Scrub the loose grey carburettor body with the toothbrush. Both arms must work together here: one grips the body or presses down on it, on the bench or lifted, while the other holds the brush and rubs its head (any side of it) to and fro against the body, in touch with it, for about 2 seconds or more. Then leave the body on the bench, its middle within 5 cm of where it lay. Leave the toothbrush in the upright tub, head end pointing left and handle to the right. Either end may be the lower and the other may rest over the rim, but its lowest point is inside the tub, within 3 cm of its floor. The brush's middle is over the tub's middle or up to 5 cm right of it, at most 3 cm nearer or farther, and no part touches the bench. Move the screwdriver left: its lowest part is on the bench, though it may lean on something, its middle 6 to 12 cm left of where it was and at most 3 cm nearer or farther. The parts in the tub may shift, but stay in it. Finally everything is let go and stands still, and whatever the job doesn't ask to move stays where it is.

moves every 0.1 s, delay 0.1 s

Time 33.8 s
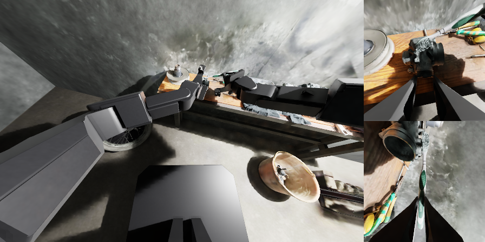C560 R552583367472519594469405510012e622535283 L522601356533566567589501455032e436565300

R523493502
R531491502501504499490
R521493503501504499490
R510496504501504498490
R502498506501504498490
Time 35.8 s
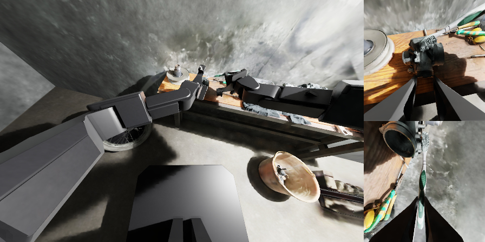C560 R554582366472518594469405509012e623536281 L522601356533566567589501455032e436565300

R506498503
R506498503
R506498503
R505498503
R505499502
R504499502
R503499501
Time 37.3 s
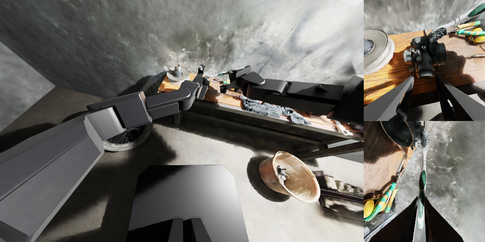C560 R560580367477527594468407519012e626532279 L522601356533566567590501455046e436565300

R520485493488503507490 L499497497
R523487494487504507490 L499495495
R525487496487505507490 L496488489
R525486498488506507490 L492483485
R527487499488506506490 L487482482
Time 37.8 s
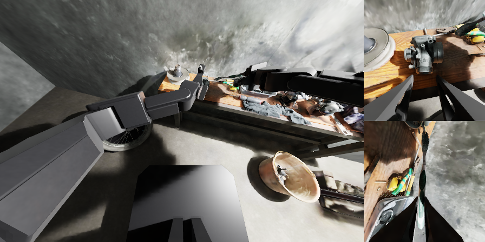C560 R574582363482553583480415549012e631524272 L521599353532567567590500457047e435565300

R529489499487506506490 L485480483
R529488500488507506490 L477479486
R528488502489507505490e505493492 L470479489503501500500
R519488504494504504490e503497495 L474485493
R518489504494505505490 L475486494
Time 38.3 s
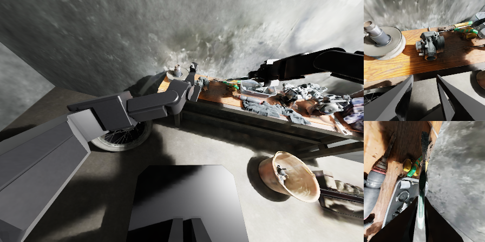C560 R588583360486573567491431572012e634519268 L511593346532567566590500456047e424562298

R520495497488505505490 L471483493
R519489503493505504490 L472485495
R521490505493506505490 L478486498e479497490
R522496499487505506490 L486488497e484499492
R526498502487507505490 L489491499
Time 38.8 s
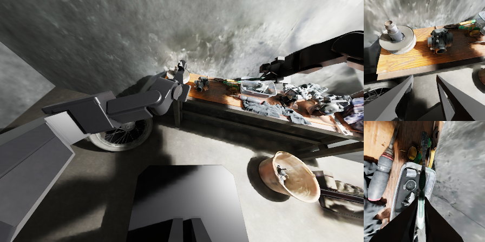C560 R599584357485585551502449586012e634517268 L500588343532567567590501456047e414560294

R520499506489506505490 L493498499
R507501506492503504490 L498500499
R503500507494503503490
R501500506495502503490
R501500507496501503490 L498501499
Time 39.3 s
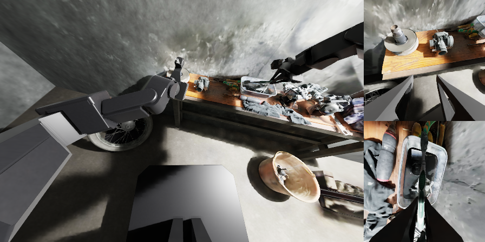C560 R611587355485593533513468594012e632515272 L498586343533566568590501456047e412559293

R498498506497500503490
R497497507498501502490
R495496507
R493497507499499503490
R494497506498499503490
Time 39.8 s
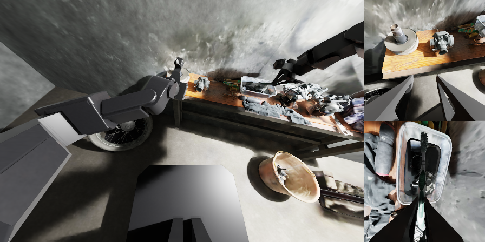C560 R614589354483595526518477596012e630515275 L498586343532566568590501456047e411559293

R496497508498500501490
R495496508
R492494508
R490494507502498500490
R489494507502498501490
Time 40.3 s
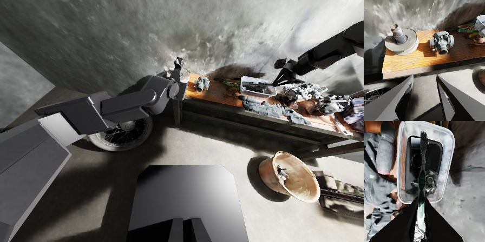C560 R616590354482596523520481596012e628515277 L498586343532566568590501456047e411559293

R489494507503498501490
R489494507503498501490
R490495505502498501490
R492497503
R494499502
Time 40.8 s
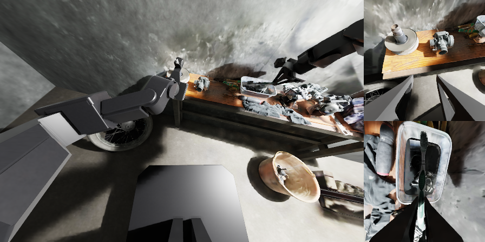C560 R615589355482595524519480596012e628515277 L498586343532566568590501456047e411559293

R497499501
hold
hold
R499504500
R499508500500499501490
R499514498499499502490
